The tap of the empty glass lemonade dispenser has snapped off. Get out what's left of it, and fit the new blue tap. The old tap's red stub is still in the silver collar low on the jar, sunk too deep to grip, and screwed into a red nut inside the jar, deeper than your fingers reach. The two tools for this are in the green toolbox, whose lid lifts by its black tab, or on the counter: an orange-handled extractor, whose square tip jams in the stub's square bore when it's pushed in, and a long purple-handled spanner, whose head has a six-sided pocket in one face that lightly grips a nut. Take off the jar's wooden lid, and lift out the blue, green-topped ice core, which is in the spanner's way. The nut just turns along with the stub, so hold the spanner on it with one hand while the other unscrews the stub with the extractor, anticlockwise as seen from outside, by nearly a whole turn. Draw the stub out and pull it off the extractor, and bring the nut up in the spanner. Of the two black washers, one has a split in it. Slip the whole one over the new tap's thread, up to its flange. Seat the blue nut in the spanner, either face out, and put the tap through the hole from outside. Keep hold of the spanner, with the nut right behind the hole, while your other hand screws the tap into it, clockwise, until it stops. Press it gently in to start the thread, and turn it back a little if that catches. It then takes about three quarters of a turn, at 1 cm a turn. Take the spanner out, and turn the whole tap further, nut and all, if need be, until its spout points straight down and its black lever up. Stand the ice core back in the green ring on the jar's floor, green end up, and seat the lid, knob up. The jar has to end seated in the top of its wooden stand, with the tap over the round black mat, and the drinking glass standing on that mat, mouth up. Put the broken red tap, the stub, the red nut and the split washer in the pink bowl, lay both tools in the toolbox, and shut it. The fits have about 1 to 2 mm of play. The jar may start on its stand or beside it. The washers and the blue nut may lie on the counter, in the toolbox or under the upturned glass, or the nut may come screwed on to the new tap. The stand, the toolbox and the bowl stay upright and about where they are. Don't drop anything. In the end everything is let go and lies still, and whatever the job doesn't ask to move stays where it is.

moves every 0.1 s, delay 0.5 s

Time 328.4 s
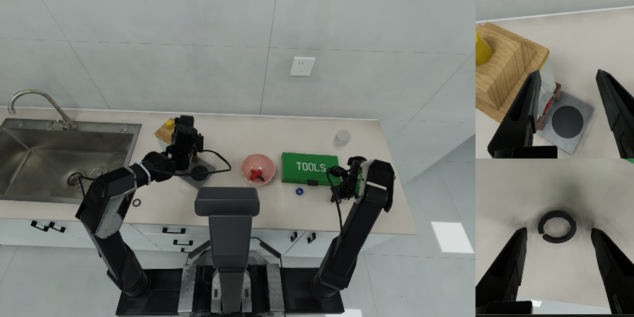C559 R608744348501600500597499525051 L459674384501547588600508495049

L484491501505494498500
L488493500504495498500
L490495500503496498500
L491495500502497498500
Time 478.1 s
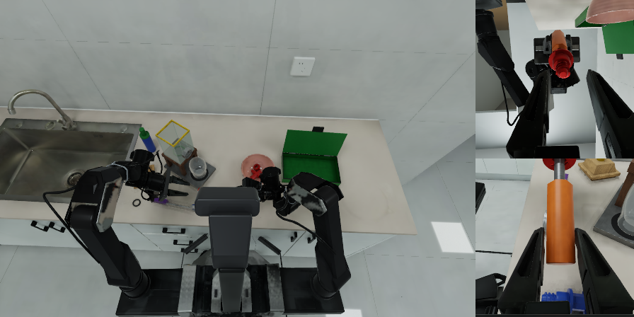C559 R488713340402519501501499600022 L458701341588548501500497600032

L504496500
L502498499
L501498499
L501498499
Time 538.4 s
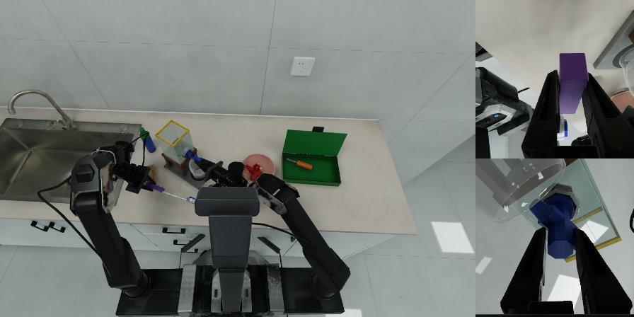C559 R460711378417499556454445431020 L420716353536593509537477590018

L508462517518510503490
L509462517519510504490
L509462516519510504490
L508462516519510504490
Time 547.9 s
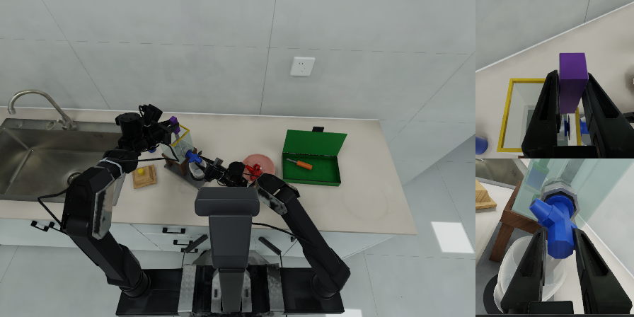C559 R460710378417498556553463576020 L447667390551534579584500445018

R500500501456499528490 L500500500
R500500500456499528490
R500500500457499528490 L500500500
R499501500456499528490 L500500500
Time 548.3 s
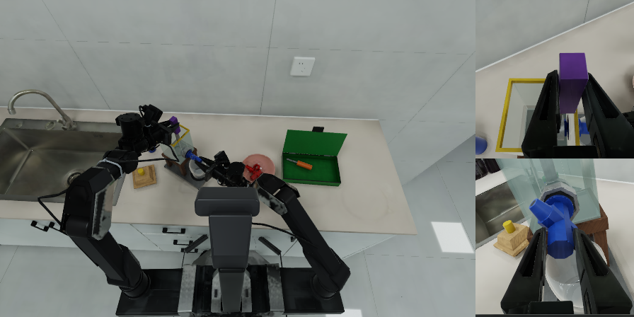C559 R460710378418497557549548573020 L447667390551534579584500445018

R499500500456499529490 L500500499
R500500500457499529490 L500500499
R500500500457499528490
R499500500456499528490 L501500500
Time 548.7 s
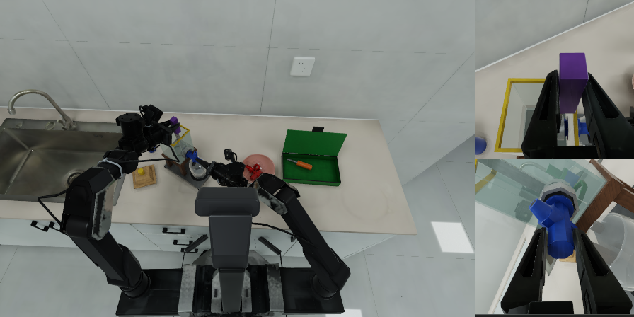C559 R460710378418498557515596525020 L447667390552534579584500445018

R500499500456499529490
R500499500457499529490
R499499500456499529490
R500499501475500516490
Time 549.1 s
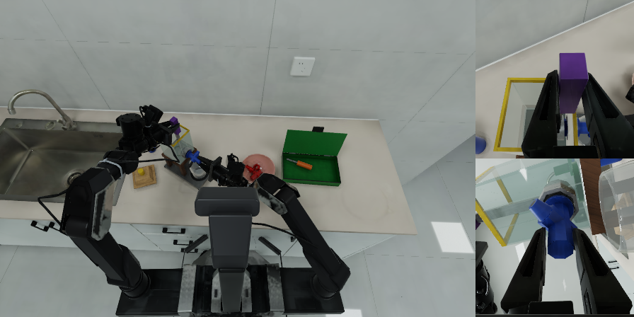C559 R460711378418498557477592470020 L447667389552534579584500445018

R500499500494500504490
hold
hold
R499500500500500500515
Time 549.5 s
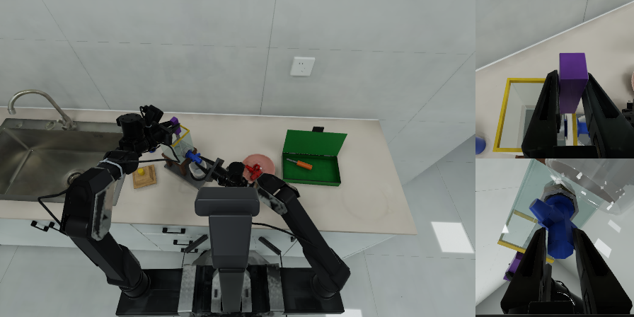C559 R460711378418499557447538424020 L447667389552534579584500445018

R499500500500500500515
R499500500500500500513
hold
hold
hold
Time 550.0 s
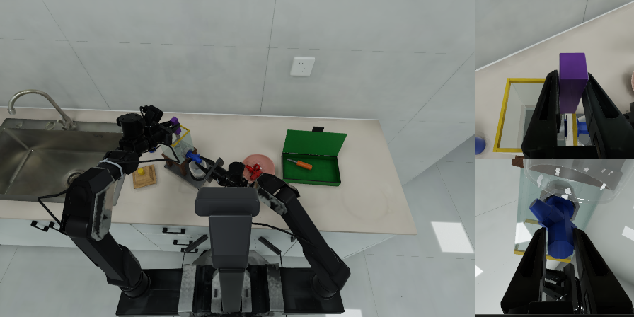C559 R460711378418499557444522420020 L447667389552534579584500445018

hold
R500500500519500488500
R500500500538501476500
R500500500544501472500
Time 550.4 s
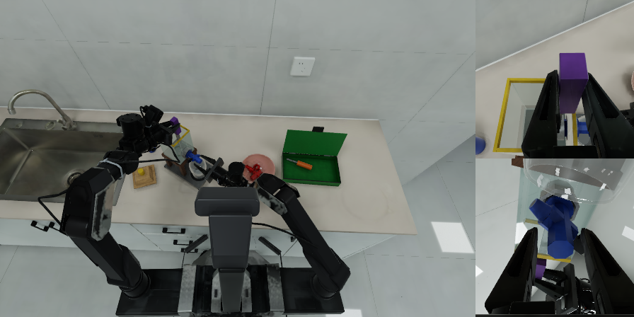C559 R460711378418499557445522420033 L447667389552534579584500445018

R500500500544501472500
R501499500544501472500
R501500500543501472500
R500500501543501472500
R500500501544501471500
R501500501525501484467
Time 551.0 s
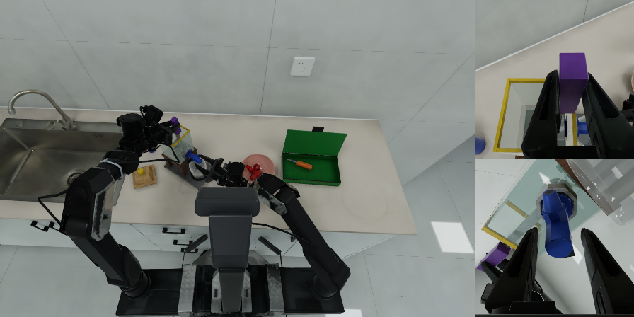C559 R460711378418498557466581453033 L447667389552534579584500445018

R501500501506501496467
R501500501500500500480
R500500500500500500481
R500500501500500500481
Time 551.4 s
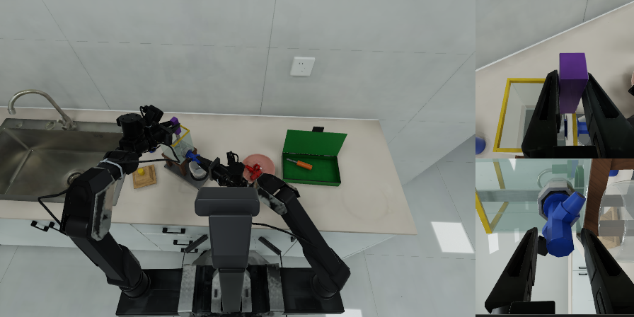C559 R460710378418498557507599515033 L447667389551534579584500445018

R500500501500500500481
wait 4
R500500500489500507490 L500500499
R500500500478500514490
R500500500475499517490
R500500500475499517490
R500500500500500500490
R500500500500500500490 L500500500
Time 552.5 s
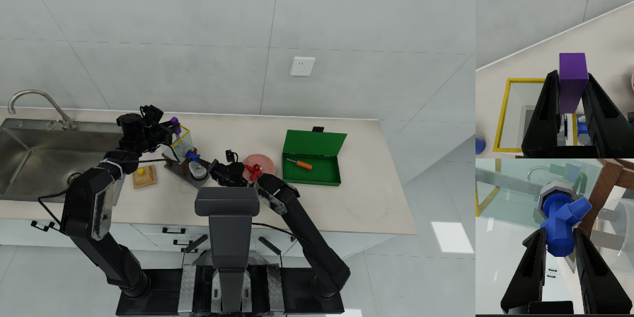C559 R460710378418498556509598518020 L447667389551534579584500445018

R500500500495500503490
R500500500496500503490
hold
hold
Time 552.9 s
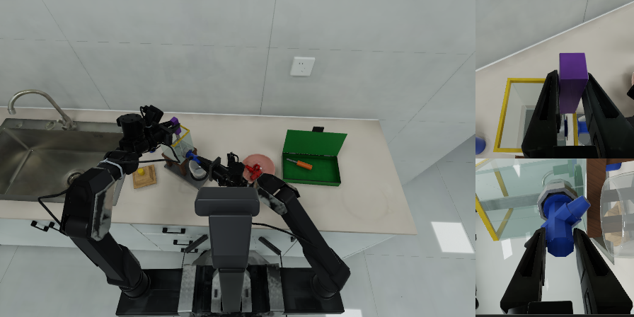C559 R460710378418498557491599492020 L447667389551534579584500445018

R500500500504500497490 L498500502
R500500500509500494490 L495500504
R500500500510500494490 L495500504
R500500500505500497490 L494500505
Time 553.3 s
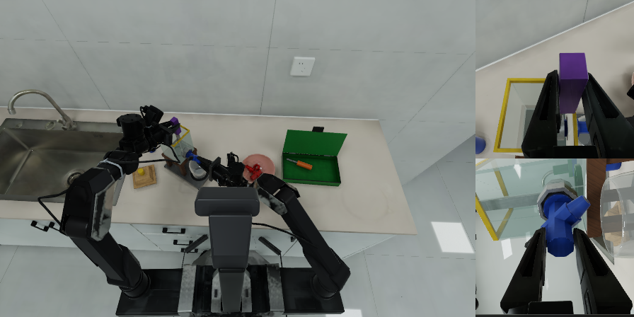C559 R460710378418498557489599488020 L447667389551534579584500445018

L493500506
L493500505
L492500506
L491500507501500501490
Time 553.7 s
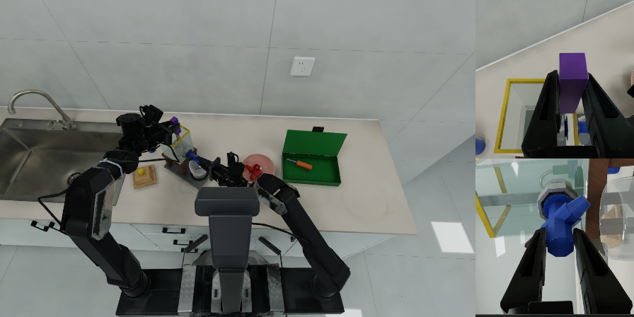C559 R460710378418498557494600495020 L447667390552534578583499445018

L492500506
L493501506
L493502506
L493502505
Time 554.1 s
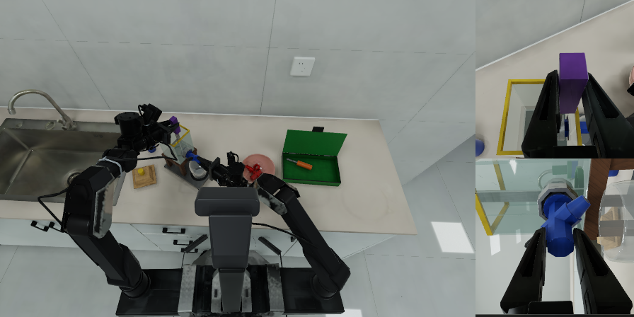C559 R460710378418498557495600497020 L446667390554534577583498444018

L495504504
L497504502
L497503502
L497503502
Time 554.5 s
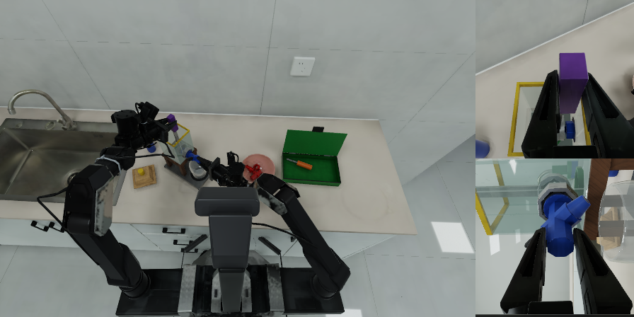C559 R460710378418498557496600498020 L444666392554533578582499443018

L497503502
L498502501
hold
hold
hold
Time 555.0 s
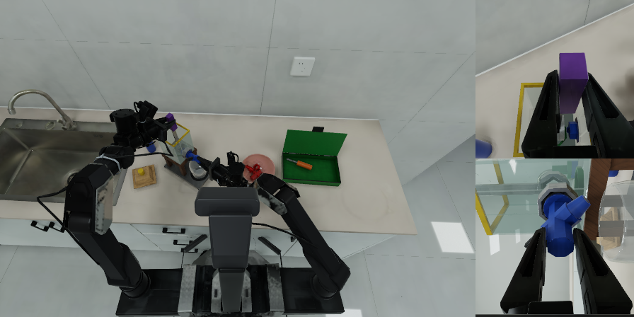C559 R460710378418498557496600498020 L443666393554533578582499443018

hold
R500500500487500509490 L499491501
R500500500474500517490 L498482501
R500500500471499519490 L497469502
R500500500472499518490 L497461503
R500500501481500512490 L498468503
R500500500483500511490 L498469500502500499490
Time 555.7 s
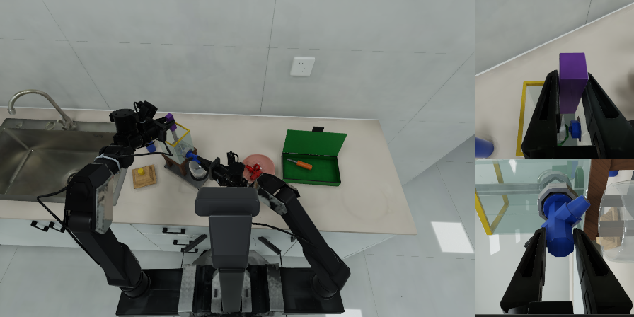C559 R460710378418498557493600494020 L443666393553534578583499444018

R500499500480500513490 L498469498502500498490
R500499501480500513490 L497467497502500498490
R500499501489500507490 L498478498
R500499501497501502490 L499482498502500499490
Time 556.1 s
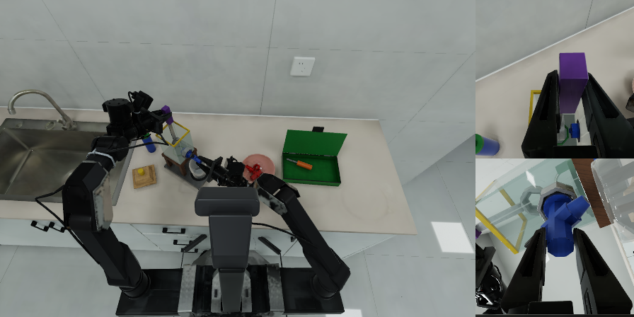C559 R460710378418498557470586459020 L442655394553534578583499444018

L499484498
R500498500 L499482498502500498490
L499484498
L499489498
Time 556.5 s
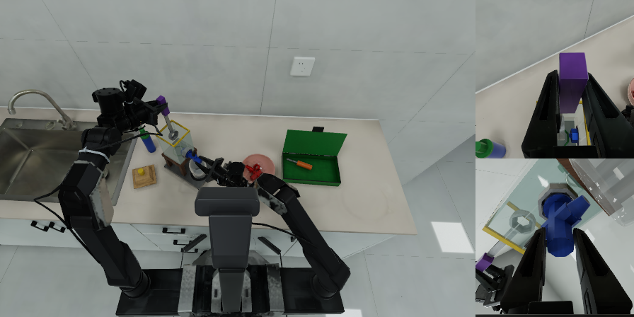C559 R460711378418498557457568440020 L441645393554532578583500444018

L499490499
L499491499501500499490
L499492499
L500492499
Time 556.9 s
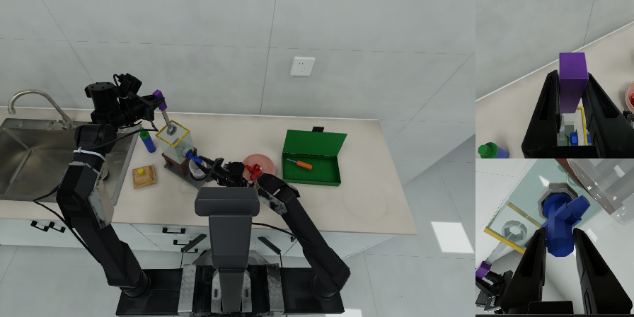C559 R460711378418498557457567440020 L440639392554529579583500444018

L500492499
L500495500
hold
hold
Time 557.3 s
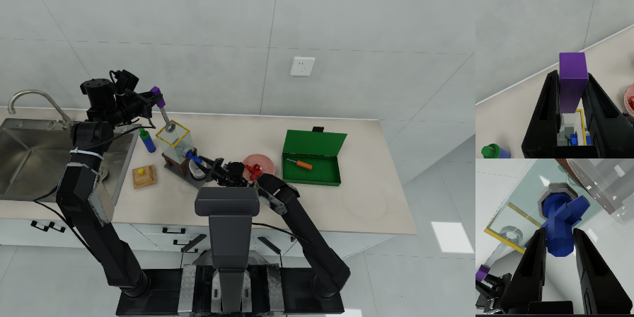C559 R460711378418498557456566439020 L440635392554528579583501444018

hold
hold
hold
hold
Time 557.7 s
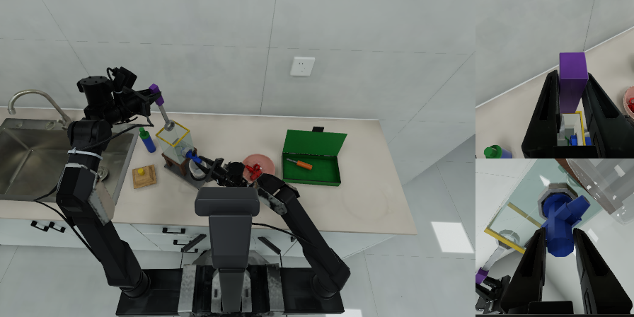C559 R460710378418498557456566439020 L440632391554528580583501444018

hold
R500500500500500500533 L506494500501498496490
R501500501500500500533 L512489501501496494490
R508494497500500500527 L525494503502495492490
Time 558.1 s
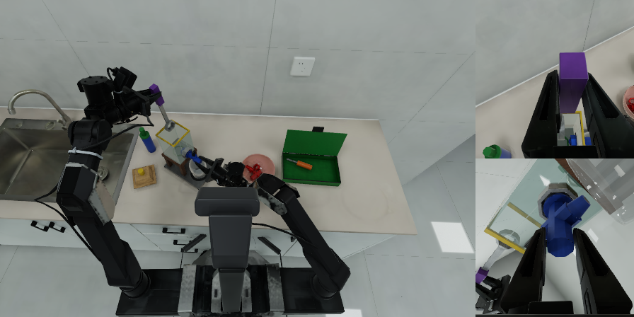C559 R460710378418498557456566439020 L440633392554528579583500444018

R515489494500500500508 L536502504502495489490
R513490496 L528505501501498492490
R518483496500500500500 L523515496500499494490
R525479495498499499500 L523521494501497493490
R525480497 L521520492500498494490
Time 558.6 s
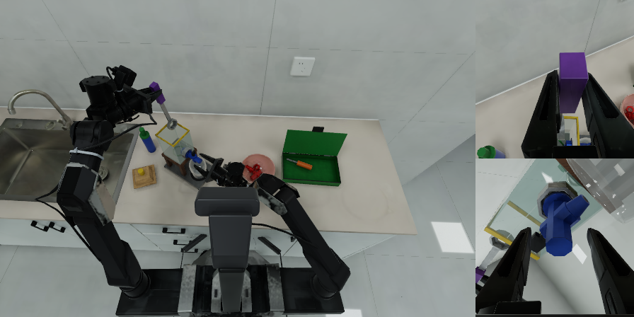C559 R460710378418498557456566439048 L441631393551524583586495449018

R525476506496498498490 L523525495499499495490
R525476512492496497490 L523525498501498494490
R529473518490496496494 L526527497501499493490
R529468520491497498500 L527532498499499492490
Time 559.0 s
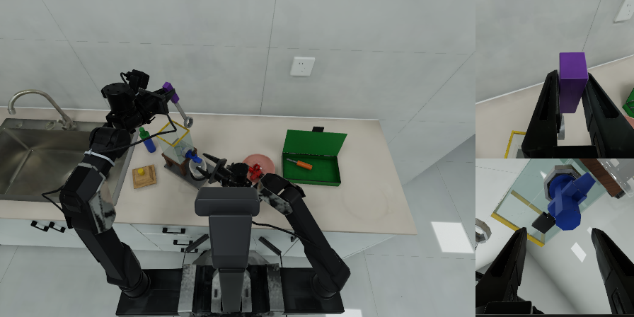C559 R465706374417499556457566438052 L451633394548517586588486454018

R529467520491497499500 L527532499500498492490
R527471519491497499500 L527531499500498492490
R527472519490497499500 L527531498499499492490
R526473518490497499500 L526531499499499491490
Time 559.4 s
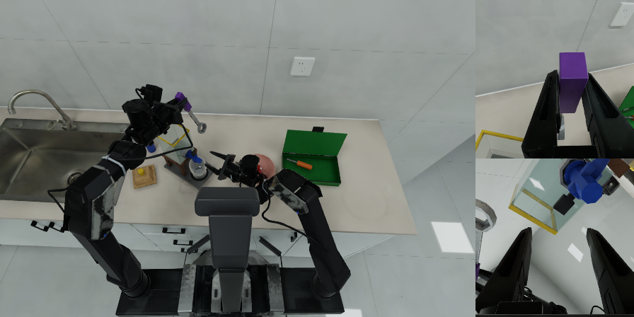C559 R473700375414508551464561429043 L459642393546512588588478457018

R524475518491498499500 L524529499500498492490
R517481513495500500500 L517520498500499495490
R514485511496500500500 L515516498500500496490
R512489508494499500500 L512512499500499495490
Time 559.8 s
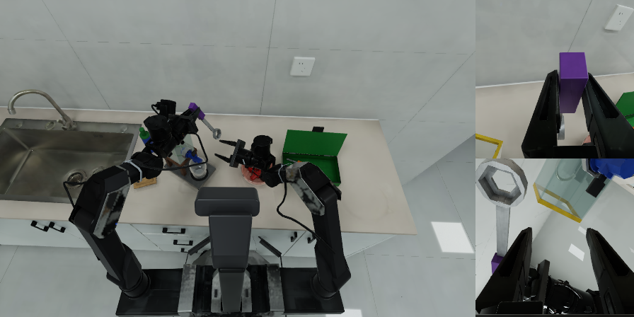C559 R482690380411517543470550418043 L468653393544507590586468460018

R513489510495500501500 L513511499500499495490
R511491509496500500500 L511511498500500497490
R509493507497500500500 L509510498500500497490
R508494507498500500500 L507508499
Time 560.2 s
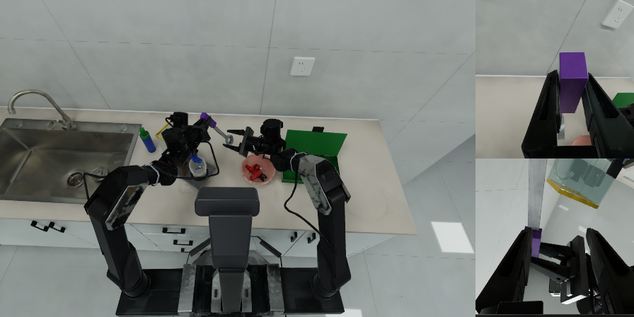C559 R489682385410522537474540412043 L475664393542504590584460463018

R507497506498500500500 L507507499500500498490
R507497506498500500500 L507505499500500497490
R507496506497500500500 L507505499
R507496506 L506505498501500498490
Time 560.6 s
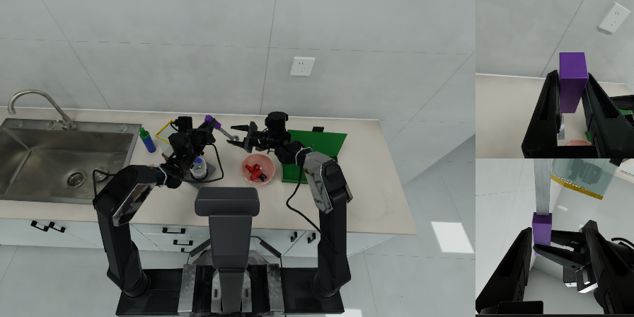C559 R493678387409524534475533409043 L479668393541501591581455464018

R505498505 L504503498
R503500503 L503501498
R503501502 L502500499
R503501503 L502499499
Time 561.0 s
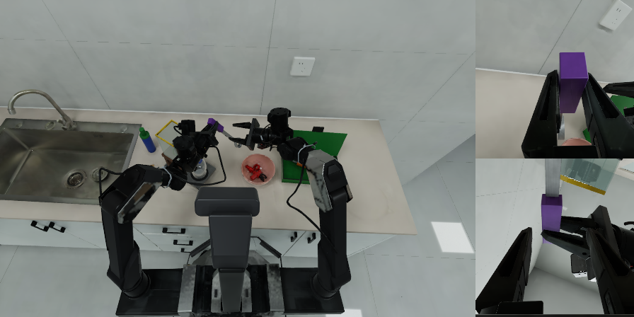C559 R494677388409525532476531408043 L481670393541501591581453464018

R503501503 L501499499
R502501502 L501499498
hold
hold
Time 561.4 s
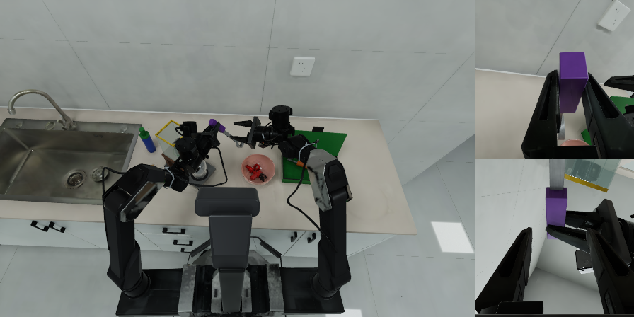C559 R495676388409525532476530408043 L482671393541500591580452464018

hold
hold
R491504502
R483507505
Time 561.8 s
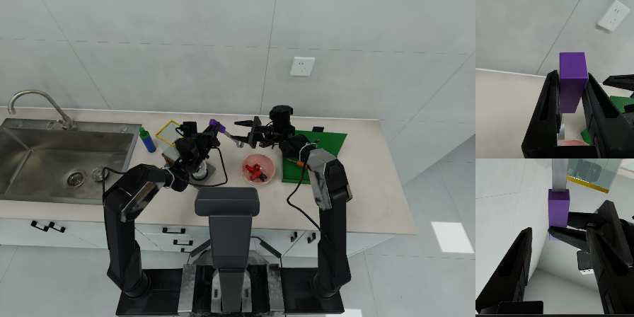C559 R496676389409525532475529408043 L482671393541500591580452464018

R484507503
R484506502
R486503503
R486502502
R487503502
R491502501
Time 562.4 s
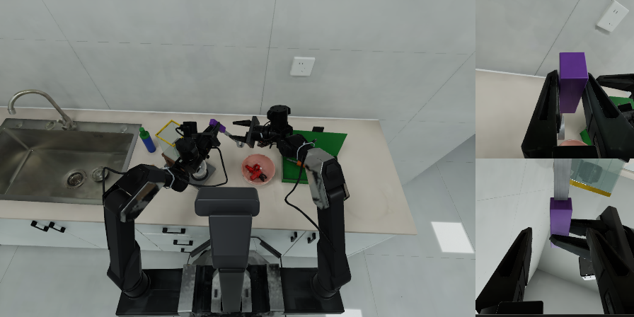C559 R493678390409526532476529407043 L482671393541499591580452464018

R492501500
R492501500
R490501500
R490502501
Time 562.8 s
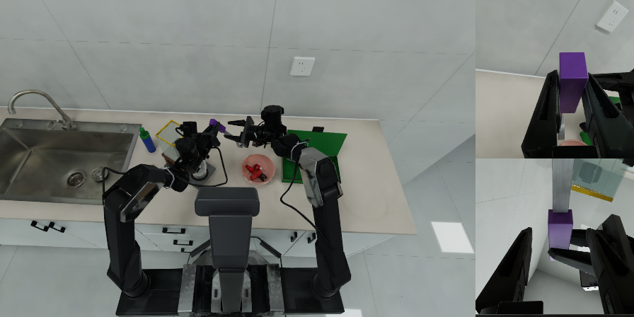C559 R489679392409525532475529408043 L482671393541499591580452464018

R492502500
R495501499499499500460
R497499498499500500460
R497498499500500500471
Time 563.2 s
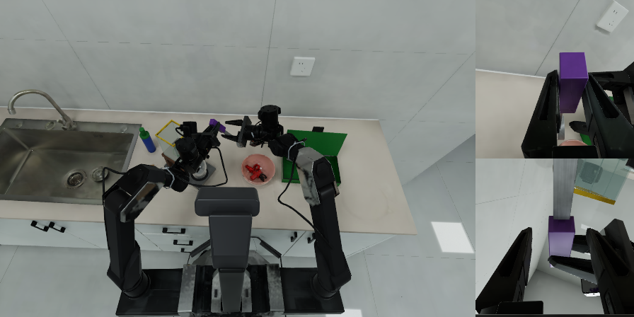C559 R487680393409525532475530408043 L482671393541499591580452464018

R497499499500500500480
R497498499500500500479
R498499499500500500479
R498499499
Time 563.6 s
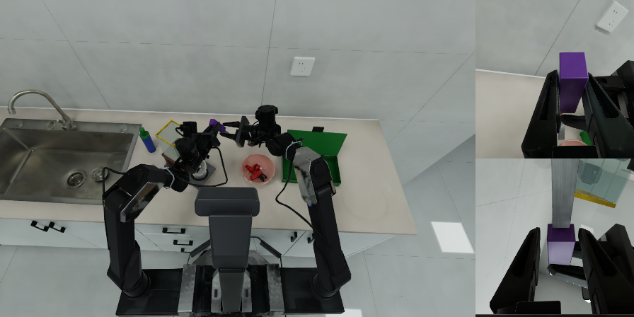C559 R485681393409526532476529407025 L482671393541499591580452464018

R498500499
R498500499
R499500499
hold
